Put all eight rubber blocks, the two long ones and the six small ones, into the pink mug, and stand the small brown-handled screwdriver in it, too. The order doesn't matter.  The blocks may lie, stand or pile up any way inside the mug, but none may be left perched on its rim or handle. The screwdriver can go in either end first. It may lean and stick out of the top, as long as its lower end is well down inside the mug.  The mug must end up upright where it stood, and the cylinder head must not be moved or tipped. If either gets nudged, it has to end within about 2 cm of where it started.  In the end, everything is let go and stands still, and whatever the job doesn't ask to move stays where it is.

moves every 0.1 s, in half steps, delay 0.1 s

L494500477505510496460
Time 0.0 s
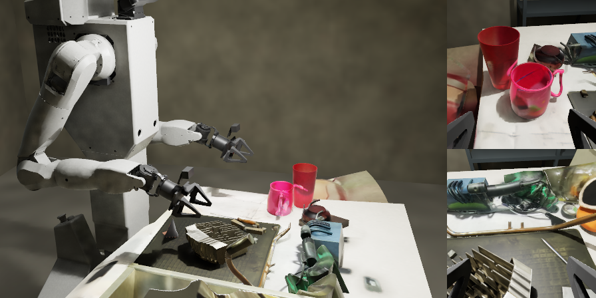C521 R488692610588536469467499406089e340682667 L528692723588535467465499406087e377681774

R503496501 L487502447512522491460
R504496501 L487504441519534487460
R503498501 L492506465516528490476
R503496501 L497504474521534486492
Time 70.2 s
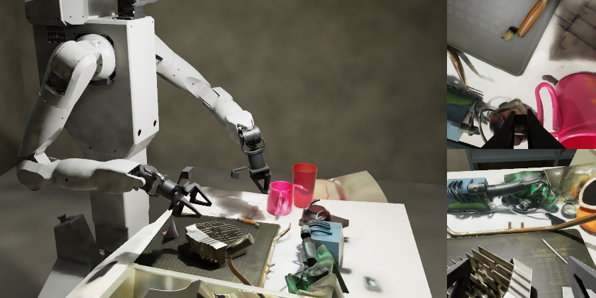C521 R488692610588536469467499406089e340682667 L541708682523596485482519597012e491656791

L574492605488442526490
L582516602493462515490e484494538
L557550569499482509490e485506516
L530572536500494506490
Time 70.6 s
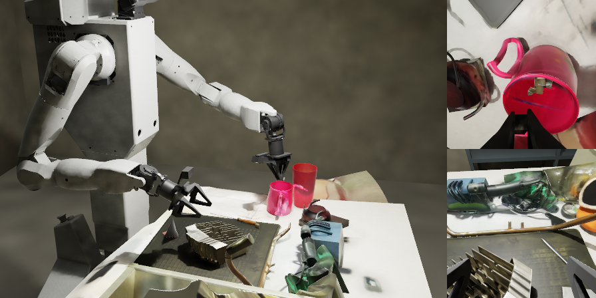C521 R488692610588536469467499406089e340682667 L558706702514598484445521581012e489654799

L507566502
L498550488
L500532487
L501526491
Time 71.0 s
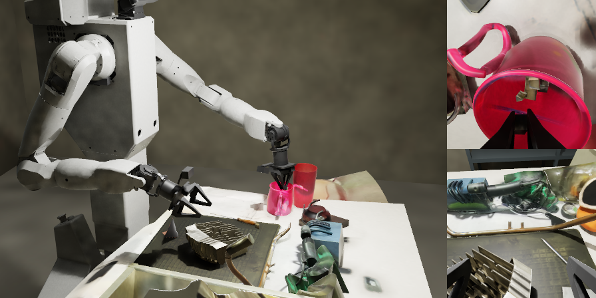C521 R488692610588536469467499406089e340682667 L560718704511598484444519581012e487656798

L502520495
L499516496
L499510496500502500514
L499504498500502500505
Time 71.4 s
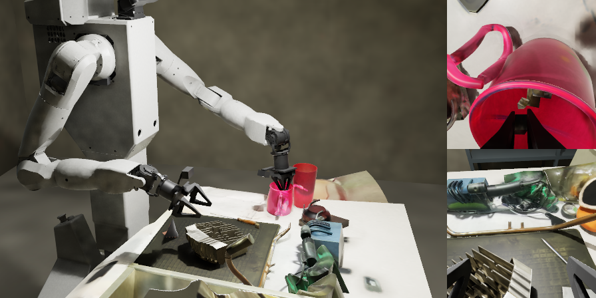C521 R488692610588536469467499406089e340682667 L561721703512598484444520581012e487657796

hold
hold
hold
hold
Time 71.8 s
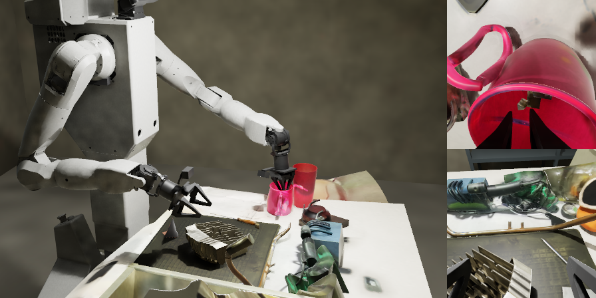C521 R488692610588536469467499406089e340682667 L561721703512598484444520581016e487657796

hold
hold
hold
L495466504
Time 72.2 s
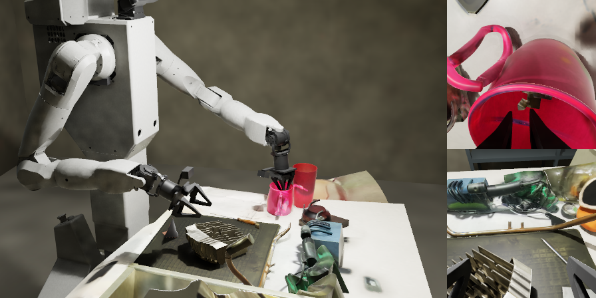C521 R488692610588536469467499406089e340682667 L561721703511598484445520581016e487657797

L491432510
L474412488502516499511
L466414472504532499511
L456448437508564497509
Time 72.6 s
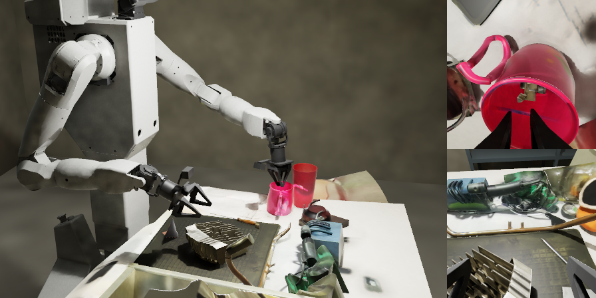C521 R488692610588536469467499406089e340682667 L557713703510598485447518583018e487655799

L445480412509586497500
L444512405512594498500
L453522406512592498500
L461536414514592497500
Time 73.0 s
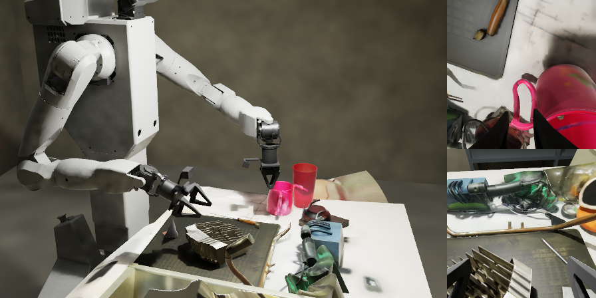C521 R488692610588536469467499406089e340682667 L544710687502599489508510599023e494653790

L465538415512592498500
L472542423508576499500e548468427
L476546432508558497500e579418435
L492540454505536496500e571418449
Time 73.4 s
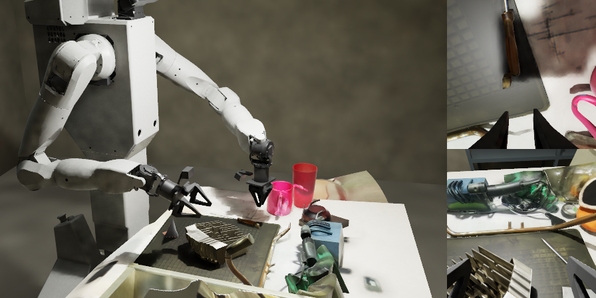C521 R488692610588536469467499406089e340682667 L534721673498600497560504580023e500652776

L512536468504524494500e555434452
L516530475502514495500e540452458
L514520480
L511506483
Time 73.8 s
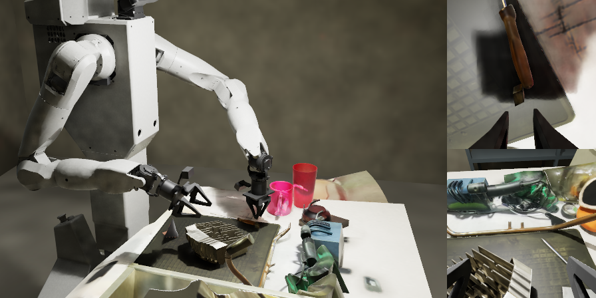C521 R488692610588536469467499406089e340682667 L534729669500600501570500571023e508643769

L502514495e511484490
L502514499e514478493
L503510501
L513492489
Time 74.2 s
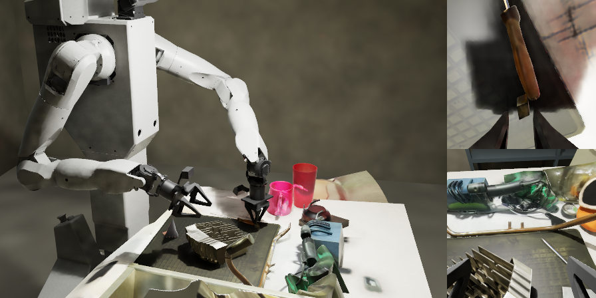C521 R488692610588536469467499406089e340682667 L532734669499600501571500570023e509641767

L512494491
L505498496
L504498499
hold
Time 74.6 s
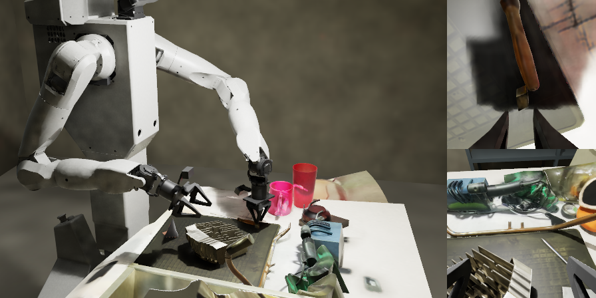C521 R488692610588536469467499406089e340682667 L534733668500600500571500571023e510641767

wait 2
L499506498
L497516499
L496524501
L494526500
L490528502
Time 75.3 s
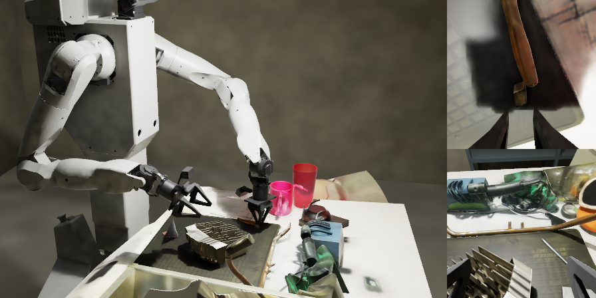C521 R488692610588536469467499406089e340682667 L535734667501600499570500571023e509641766

L492526501
L496518499
L497512499
L498510501
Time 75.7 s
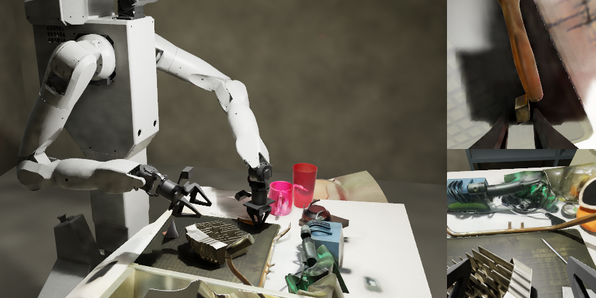C521 R488692610588536469467499406089e340682667 L534738667501600499570500571023e508643765

L498508501
L496506501500500500477
L496506499500500500477
L496504499500500500487
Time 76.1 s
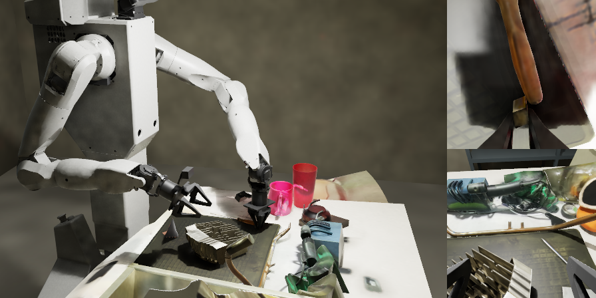C521 R488692610588536469467499406089e340682667 L534739667501600499570500571014e508643765

L496504499500500500490
L496502501500500500490
L496502501500500500491
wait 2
L505496507
L510488509
L510458509
L512430510500498500491
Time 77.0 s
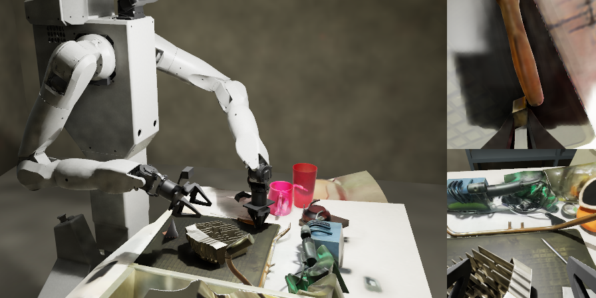C521 R488692610588536469467499406089e340682667 L534739668501600499570500571011e508643766

L521402524498468494491
L541384538497438486491
L544400558496420484491
L545422573498416484490
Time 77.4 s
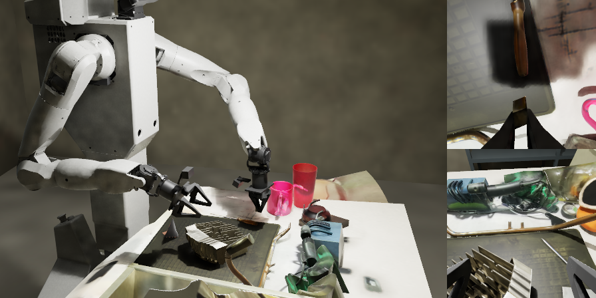C521 R488692610588536469467499406089e340682667 L535724671504600499553499585011e510639773

L543438578500414483491
L541450583500414483491
L539462584498414484490
L544468586497412486491
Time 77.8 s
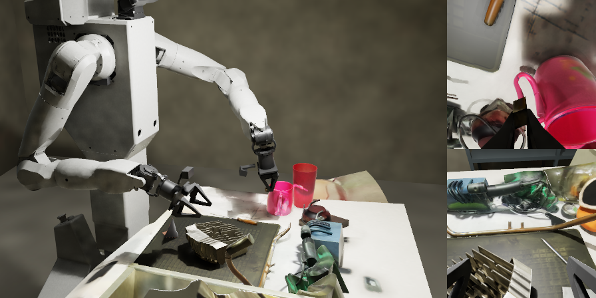C521 R488692610588536469467499406089e340682667 L546710685517599504494497600011e509635785

L554488595498430490491
L561506599499450492491
L551534577501474496491
L538556552502490499490
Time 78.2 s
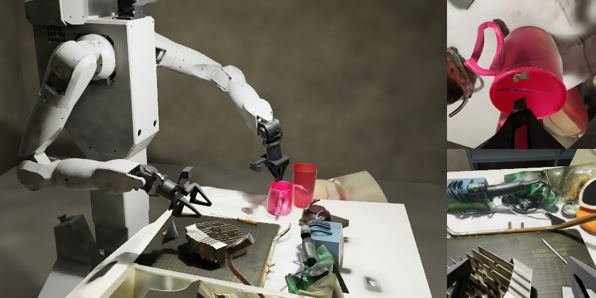C521 R488692610588536469467499406089e340682667 L557707704522597512446502584011e505635795

L519554518
L507548495
L501532485
L503524486
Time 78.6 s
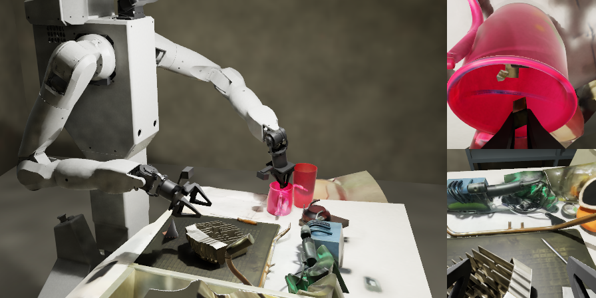C521 R488692610588536469467499406089e340682667 L561717709521597514443500582011e504637796

L504516494
L506512498
L503506497500502500514
L501502497500502500505
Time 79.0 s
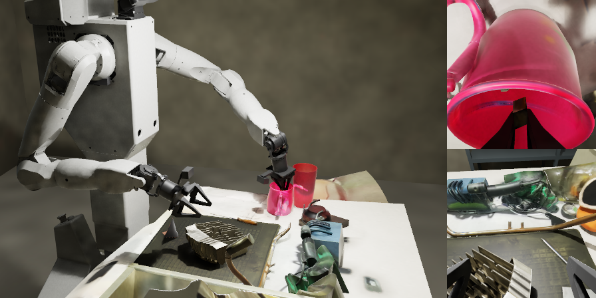C521 R488692610588536469467499406089e340682667 L562720708521597514443500582011e504639794

L501500496e496508499
Le496508499
hold
hold
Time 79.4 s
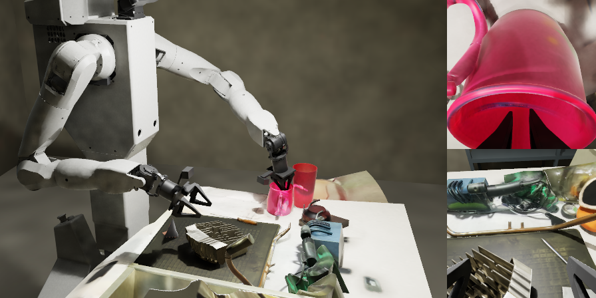C521 R488692610588536469467499406089e340682667 L562721708521597513444501583016e503640794

L503496497
hold
hold
hold
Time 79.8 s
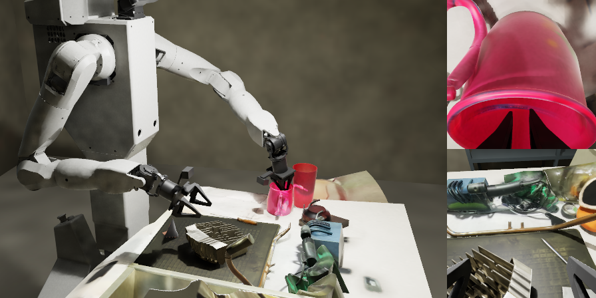C521 R488692610588536469467499406089e340682667 L562721707521597513444501583016e503639794

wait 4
L492468496
L484436491
L451420475499516498507
L431414463498530494507
L397450456499558492506
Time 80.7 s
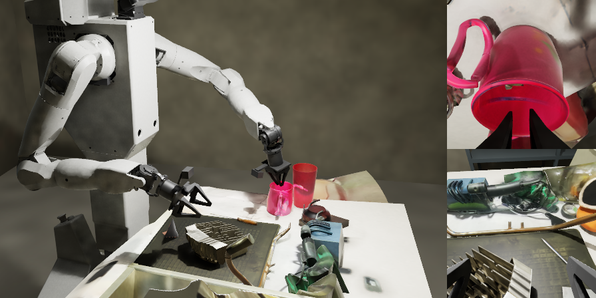C521 R488692610588536469467499406089e340682667 L555710703522597512449501586017e504637796

L375490454499580492500
L367526455499588492500
L365548462502586493500
L385556463502578493500
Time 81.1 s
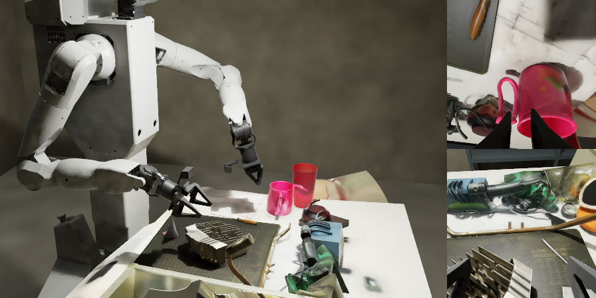C521 R488692610588536469467499406089e340682667 L532708693531595497502503600018e502635800

L399560466502572495500e474536503
L425556474501548496500e470546498
L433558480500528500500
L447554489501512502500
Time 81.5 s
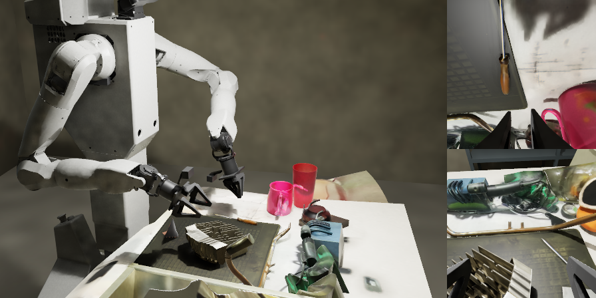C521 R488692610588536469467499406089e340682667 L518717688533593485542500591018e499640801

L467544491
L487532494e473536497
L492530496e470536500
L488530502
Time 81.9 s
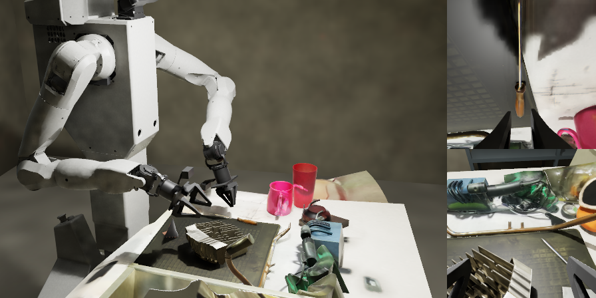C521 R488692610588536469467499406089e340682667 L511725685532593483546500589018e496646799

L486530507
L494518502
L500512500
L498510501
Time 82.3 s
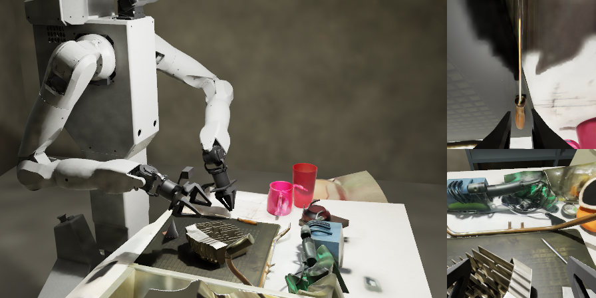C521 R488692610588536469467499406089e340682667 L510730686531594484546500589018e493649799

L496508499e486514503
L496506499e487512505
L492508503
L493506505
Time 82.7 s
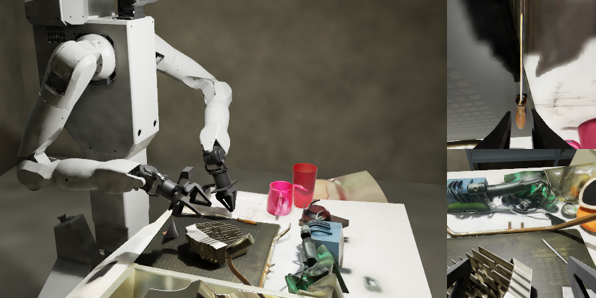C521 R488692610588536469467499406089e340682667 L510731685532593483546500589018e492651799

L497504503
L497504503
L497502503
hold
hold
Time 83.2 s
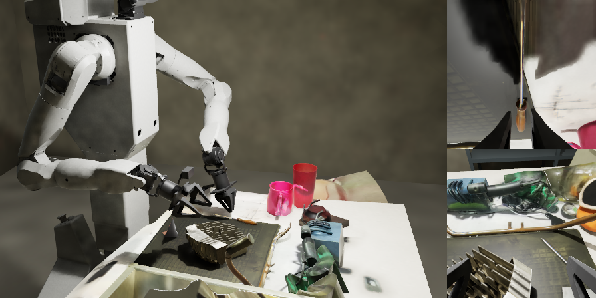C521 R488692610588536469467499406089e340682667 L510731685531593483546500589018e492651799

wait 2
L502508499
L502518499
L502526499
L499528496
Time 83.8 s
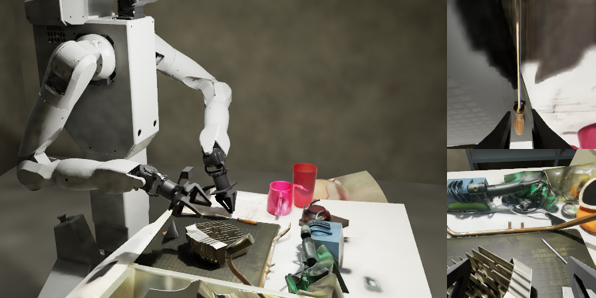C521 R488692610588536469467499406089e340682667 L510733686532593484546500589018e491651799

L498522494
L499518496
L499514496
L499512498e489512500
